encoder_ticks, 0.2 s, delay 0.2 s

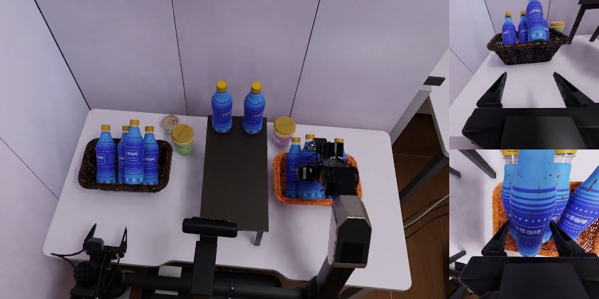R joints 4 99 -79 39 11 -3, 370 -286 140, 53 17 -83, 15 -98 -11, 78. L joints -3 2 3 0 3 2, 130 333 97, 100 0 -10, -1 -100 -7, 94. Camera -231 -58 1262, 50 4 -86, 9 -100 0
2091,3175,1148,2487,2173,2017,78,2015,2067,2077,2043,2085,2074,94

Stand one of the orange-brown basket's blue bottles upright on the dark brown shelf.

2092,3176,1149,2486,2171,2018,46,2015,2067,2077,2043,2085,2074,78
